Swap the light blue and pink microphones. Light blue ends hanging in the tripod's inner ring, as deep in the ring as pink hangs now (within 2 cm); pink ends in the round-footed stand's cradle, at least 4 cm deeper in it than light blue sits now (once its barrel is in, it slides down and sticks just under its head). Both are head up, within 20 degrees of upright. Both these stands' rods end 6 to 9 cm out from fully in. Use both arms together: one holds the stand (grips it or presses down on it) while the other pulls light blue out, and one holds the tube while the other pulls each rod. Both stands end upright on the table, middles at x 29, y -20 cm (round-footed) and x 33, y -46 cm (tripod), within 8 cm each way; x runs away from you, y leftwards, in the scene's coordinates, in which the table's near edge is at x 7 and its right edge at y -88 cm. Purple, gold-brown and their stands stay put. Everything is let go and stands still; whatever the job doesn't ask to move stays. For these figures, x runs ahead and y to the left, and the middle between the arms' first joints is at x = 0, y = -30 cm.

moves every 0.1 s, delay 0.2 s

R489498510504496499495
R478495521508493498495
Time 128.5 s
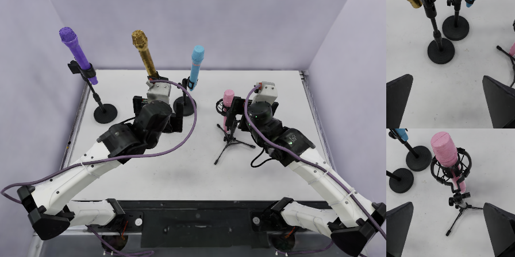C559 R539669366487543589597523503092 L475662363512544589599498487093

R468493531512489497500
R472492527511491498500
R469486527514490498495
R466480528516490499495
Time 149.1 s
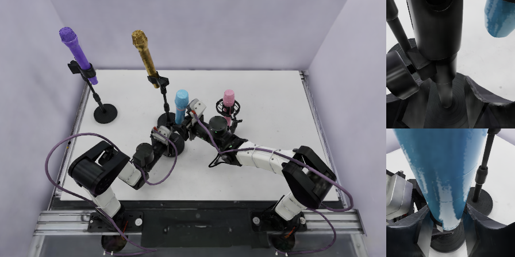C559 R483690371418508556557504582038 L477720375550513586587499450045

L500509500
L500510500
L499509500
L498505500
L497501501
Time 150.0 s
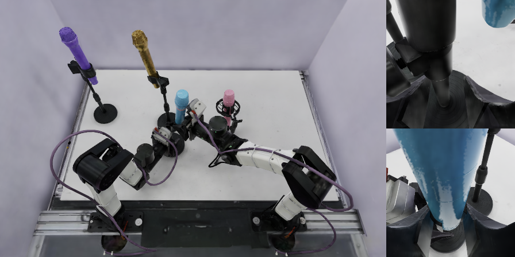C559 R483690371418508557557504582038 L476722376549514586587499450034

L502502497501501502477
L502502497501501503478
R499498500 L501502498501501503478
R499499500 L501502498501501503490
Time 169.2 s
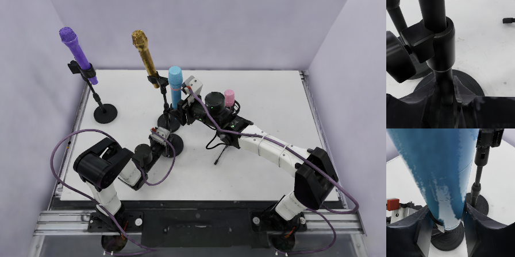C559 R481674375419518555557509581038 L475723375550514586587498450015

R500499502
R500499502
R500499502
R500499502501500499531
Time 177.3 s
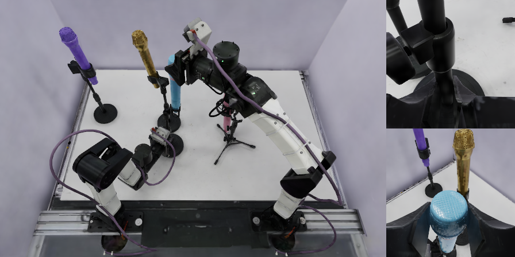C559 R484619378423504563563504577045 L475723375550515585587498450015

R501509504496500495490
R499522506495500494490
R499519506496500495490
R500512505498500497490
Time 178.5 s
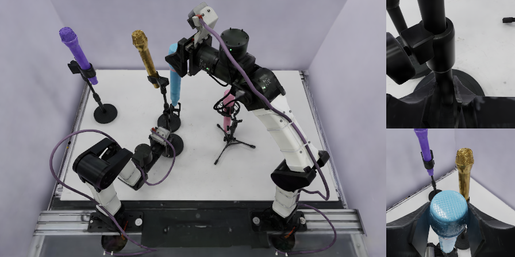C559 R485612377422504562562505578045 L475723375550515585587498450015

hold
R501498500
R501497499
R501497499
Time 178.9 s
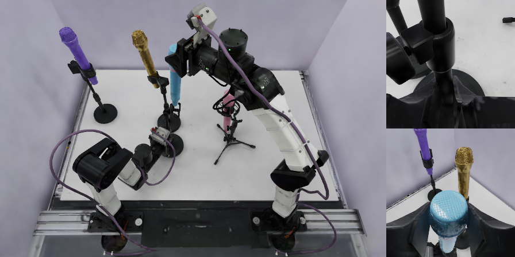C559 R485612377422504562562504578045 L475723375550515585587498450015

R501497499
R501498499
R501498499
R501498499
R515501499499499500490 L500499500501500500530
R530504500497498499490 L500499500501500500530
R540505499497497498490 L500499500501500500528
R547497494498498499490
R547494486499497500490
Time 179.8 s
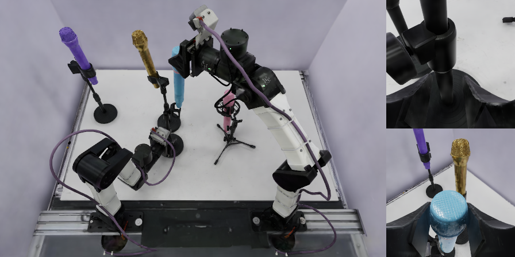C559 R488617380422508562563505578045 L475723375550515585587498450043

R543497484498497499490
R541504487497498498490 L495498490499500501500
R540508491496499497490 L489497480496500502500
R538513494495501497490 L486496475495500503500
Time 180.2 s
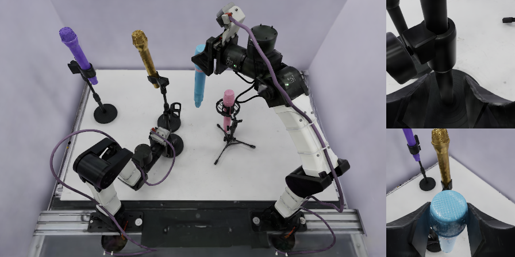C559 R504616380423510563564506576045 L475723375550515585587498450044

R539515495495501497490 L486493475495500503500
R539515494495501497490 L487500475493500504500
R538513493496501497490 L486511474489500506500
R539512494496500497490 L490514475488500507500
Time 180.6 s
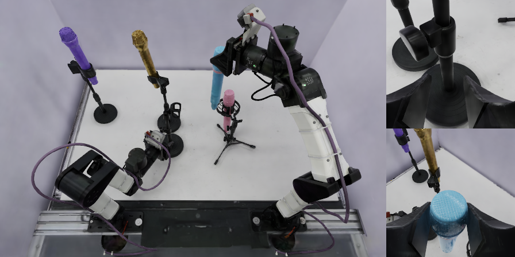C559 R517620382426515566567508573045 L471718368550514586587498450044

R538514494496499497490 L494513478488500507500
R535515494496498497490 L496515480488500506500
R536519494495497497490 L507512483489499506500
R534519493495494497490 L517506488490498504500
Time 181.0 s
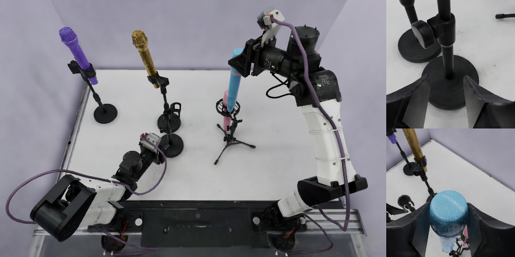C559 R531623384430519569571509570045 L468715363549517585587498450044

R532518493495493498490 L523501492491497503500
R519512490497493499490 L529487501494495501500
R504509489497493500490 L532480507497493499500
R493507489497494500490 L536478508497492499500
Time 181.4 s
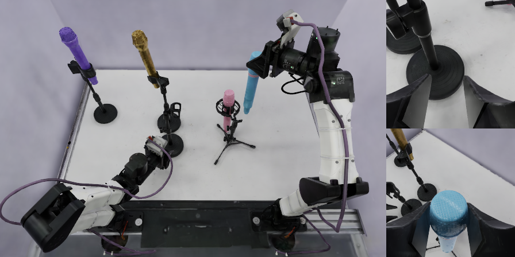C559 R544627386431523569572509569045 L474716358551524583586498448044

R492505490497495500490 L524485506497493499500
R494504491498496500490 L523485507498492499507
R494504491498496500490 L524481507499492498507
R494503493498497500490 L534478509499493498505
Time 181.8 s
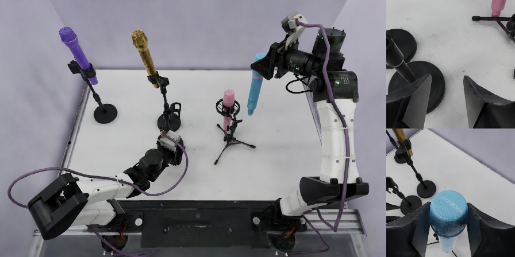C559 R546629385430524567570510570045 L485710360549525584587496451045

R496502494 L528481506499495498500
R497501496 L526480508500494498500
R500500498 L527481509499494498500
R500498499 L536478511500495497500
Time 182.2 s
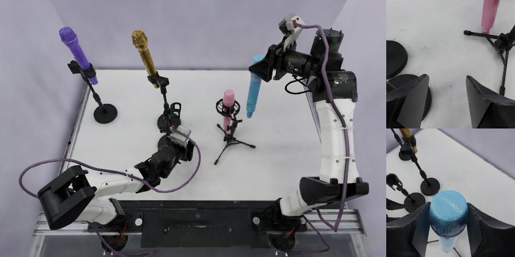C559 R544630384428525564568511572045 L494705362546523586589494454051

R501498499 L529481508500496497500
L526482510500497497508
L526481513500498497508
L534475518500499496506
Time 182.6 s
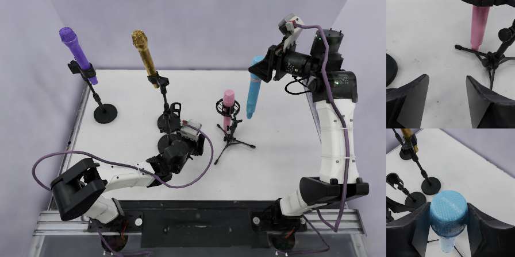C559 R544630384428525564568511572045 L504700365544521587590492457052

L527480513500499497500
L524480515499501497500
L521480518499504497500
L525476523499506496500
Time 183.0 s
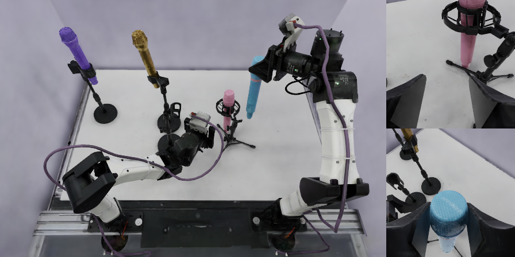C559 R544629383428525564568511572045 L513694371544517588590488457058

L521480519499506497500
L516483517499507498508
L514486514498508499508
L514486514498508499506
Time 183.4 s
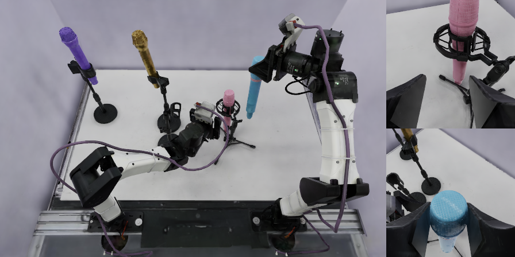C559 R544629383428525564568511572045 L518689377547514587588485455059

L512486513498508499500
L511488509498508499500
L510490507498507500500
L510491506498506500500
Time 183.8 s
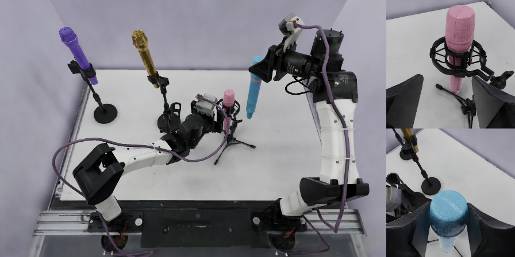C559 R544629383428525564568511572045 L520686381552514584585483451066

L509491506498505500500
L508491506498505500500
L507490506499505500500
L506491505499504500500
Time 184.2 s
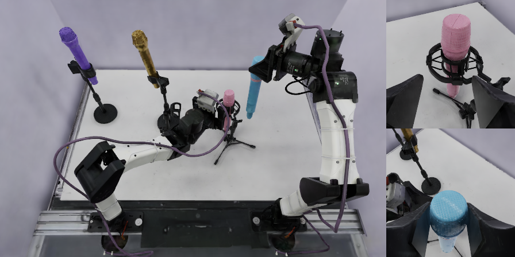C559 R544629383428525564568511572045 L522684383555514582583482447066

L505493503499503500500
L505495501
L504495500
L503495501
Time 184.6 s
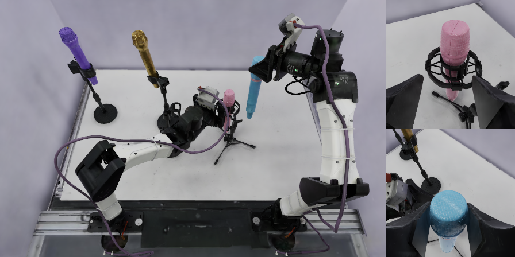C559 R544629383428525564568511572045 L523683385557514581582482445066

L503494501
L503494501
L501497500
hold
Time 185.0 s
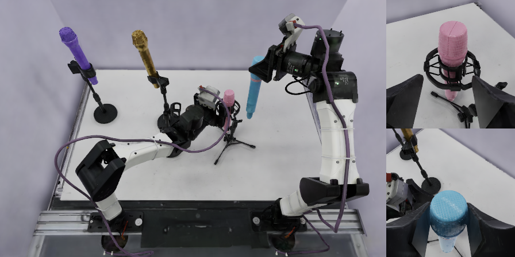C559 R544629383428525564568511572045 L524682385558514580581482444066

L499503500
hold
hold
hold
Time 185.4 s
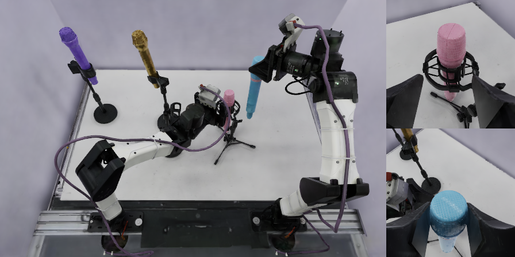C559 R544629383428525564568511572045 L524682385558515580581482444066

hold
L509499510501500501500
L517498518501500502500
L519497520
L517499519502500503500
L512501515501501503500
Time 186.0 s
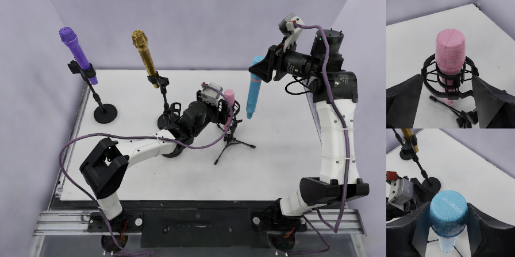C559 R544629383428525564568511572045 L527681388558515580581482444066

L511499515502501503500
L508499511
L506500509
L505500507
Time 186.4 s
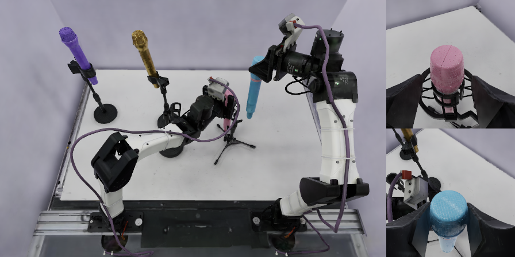C559 R544629383428525564568511572045 L531682393558515580581483444066

L506499508
L506499509
L506499508
L506499508
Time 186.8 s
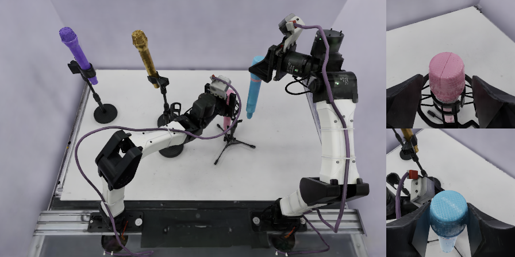C559 R544629383428525564568511572045 L533683396558515580581483444066

L504499505
L502499504
L500499502
L500498501
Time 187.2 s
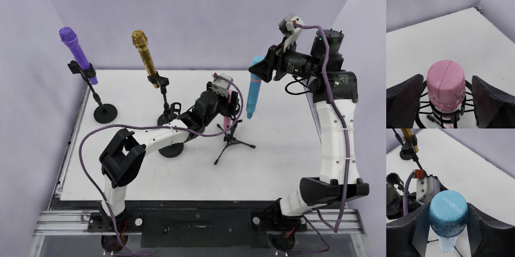C559 R544629383428525564568511572045 L535683398558515580581483444066

L501498501
L501498501
L501498501
hold
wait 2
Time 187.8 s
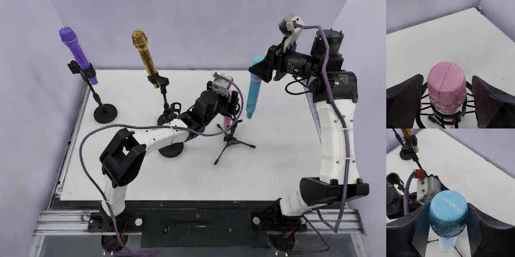C559 R544629383428525564568511572045 L535683398558515580581485444066

hold
L500500500500500500460
L500499499500500499460
L500499499500500499460
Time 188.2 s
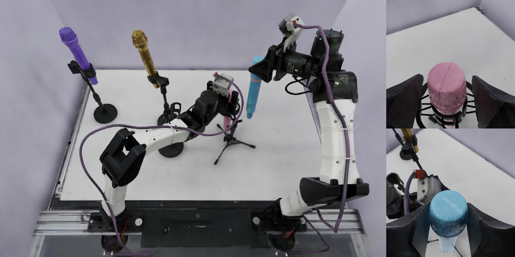C559 R544629383428525564568511572045 L535683398558515580581485443061

L499500500500499499460
L499500500500499499460
L500499500500499499460
L500500500
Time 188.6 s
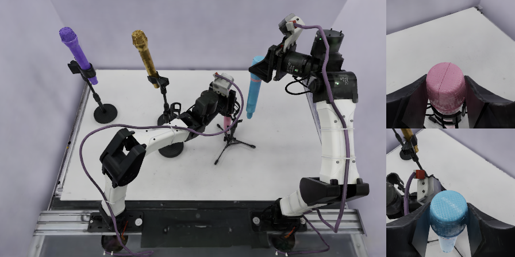C559 R544629383428525564568511572045 L535683398559515580581485443045

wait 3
L499490501
L499480502
L498469503502500499490
L496459504
L494452504503500499490
L493446503503500499490
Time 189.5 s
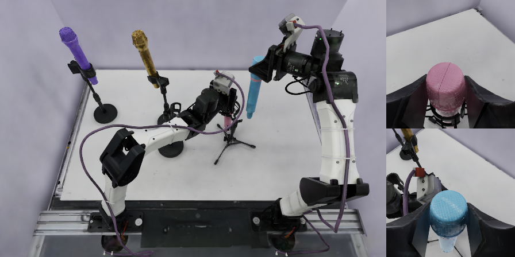C559 R544629383428525564568511572045 L535680399559515580581485443045

L491441501504500499490
L490438500505500499490
R513495506503501504490 L489437498505500499490
R526491511506503507490 L489437497505500499490
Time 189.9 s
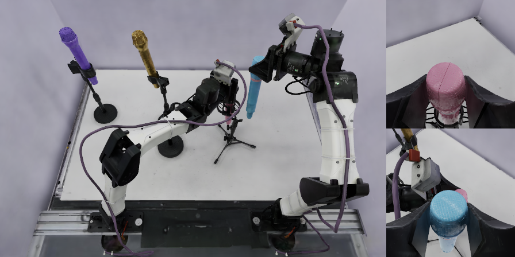C559 R544629383428525564568511572045 L535669401558514580582485444045

R524491511506502507490 L489449495504501499490
R519496519505499507490 L489451495504501500490
R509497526504495507490 L489452494503501500490
R501500524503493506490 L490457495503501500490
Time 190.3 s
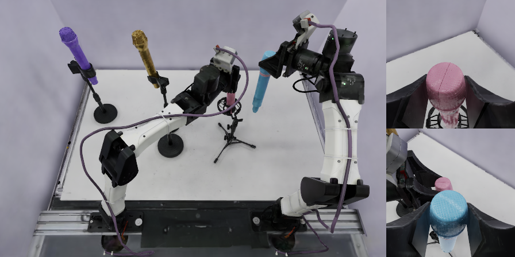C559 R553627387431519570572509568045 L534655402557510581582486444045

R495509534499493505490 L489453494503501500490
R490511538498493503490 L489459494
R487505529500493502490 L491470494500502503490
R476507523499493501490 L485470491501503503490
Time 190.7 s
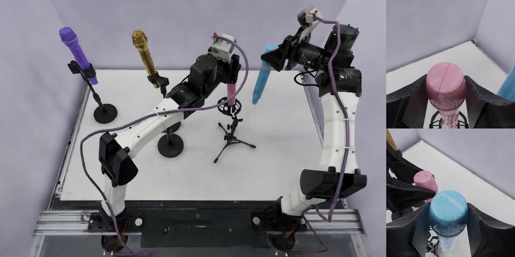C559 R555628397428514568570510571045 L532640401557506582582486444045

R465510517497493500490 L480479488500503506490
R465507513498494499490 L480485487499503507490
R464511511496497498490 L473471480501504505490
R466519509493500497490 L468459473503506503490
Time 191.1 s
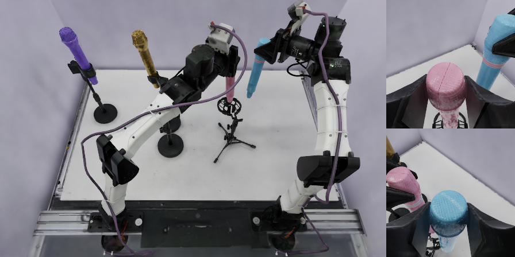C559 R549629404425514564565509575045 L530635400558506581581487443045

R466520507493501496490 L464454469504506502490
R463521504492502496490 L460447465506508501490
R463523501492503495490 L460446463507509501490
R465522500492504495490 L463452465507510502490
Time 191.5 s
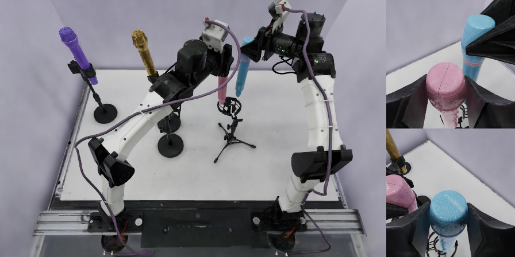C559 R538631406423517562563509577045 L524630397560510580580489441045

R477518501493503496490 L464456466506510503490
R489515503494503497490 L465461467506510503490
R499513505495503498490 L467467469505510503490
R500511503496502499490 L464471468504509504490
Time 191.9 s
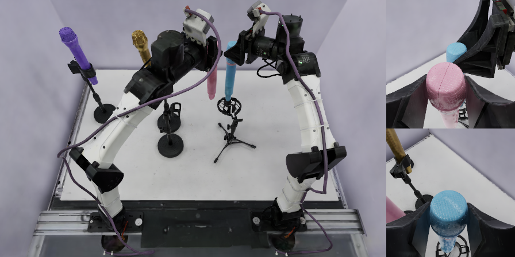C559 R527633404424522561564509576045 L513617390564506576576492436045

R499510502496501499490 L464473468504508503490
R499510502496501500490 L469477472504507503490
R499509502497501500490 L472488474502506503490
R498507501 L477496477500506504490
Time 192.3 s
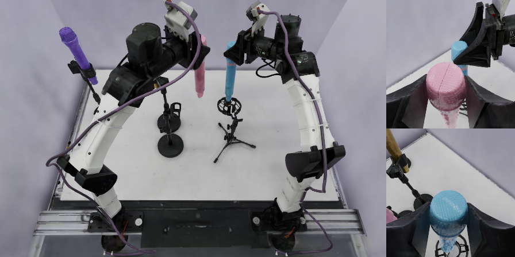C559 R528635405426524563566509575045 L502609384568505573573495432045

R498506501 L480504481499505504490
R498506500 L486507486499504504490
R497506500 L489510488498503505490
R498505500 L491509490498503504490
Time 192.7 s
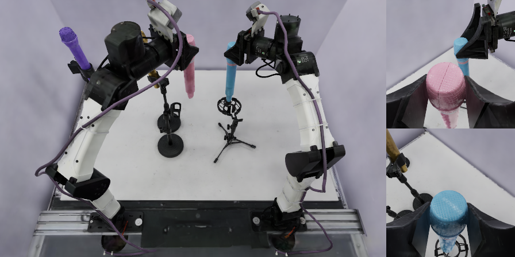C559 R528635406426524563567509574045 L497607380570505571571496430045

R498501499 L490509490498503504490
R499498499 L489508490499502504490
R499498499 L488506489499502504490
R500497500 L489505488500502503490
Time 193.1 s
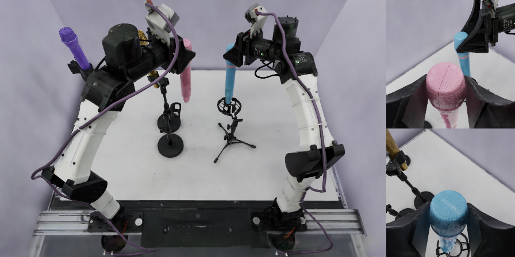C559 R528637406426526563567511574045 L495610380570509570571496430045

R500495499 L490505489500502503490
R500494499 L492504490500502502490
R500495499 L495500491501503502490
R500495499 L496500492501503502490
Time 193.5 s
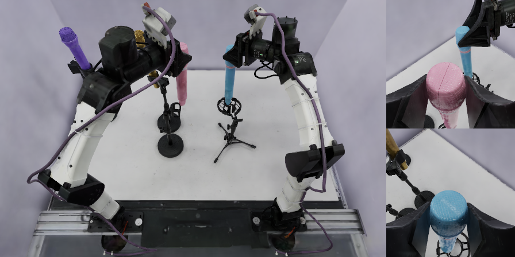C559 R528638406426526562567511574045 L493612379570511570571496430045

R500496499 L496500493
R500497498 L496500493
R500497498 L496500493
R500497499 L497500494
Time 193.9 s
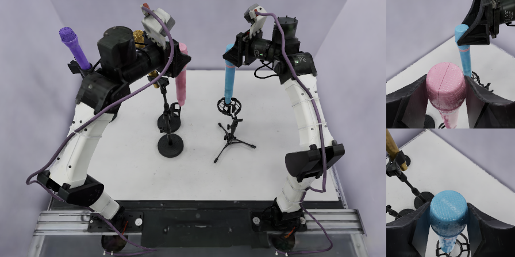C559 R527637406426525563567511574045 L492612378571511569570497429045

R501497498 L499500497
R501497498
R500497498 L501503502
R500497498 L501503503
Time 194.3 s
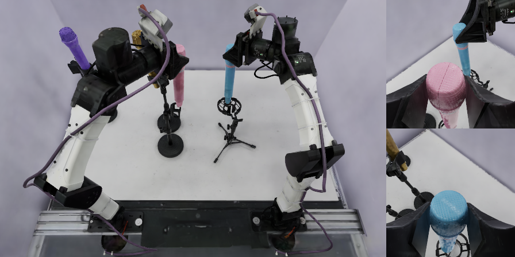C559 R527637406426525563567511574045 L491611376572511569569498428045

R500497498 L501502503
R500497499 L501502503
R500498499 L501502503
R500498499 L501502503
R500498499 L501502503
R500498499 L501502503
R501498499 L501501502
R501498499
R500498499
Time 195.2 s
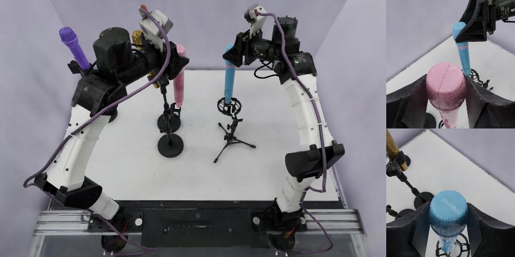C559 R527637406426525563566511574045 L491612376572512568569498428045

R500498499
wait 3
R504499503 L496500501
R507498507 L492500502
R508499510501500499490 L489502503
R509504514 L488502502
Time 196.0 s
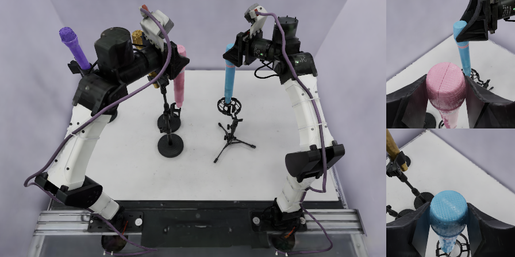C559 R527636406426524563566510574045 L491612377572512569569498428045

R506522514496499498490 L493506497
R506538514494500497490 L496507493503503498490
R505547512493500497490 L499507490504503498490
R504546509494500498490 L499507491504502498490
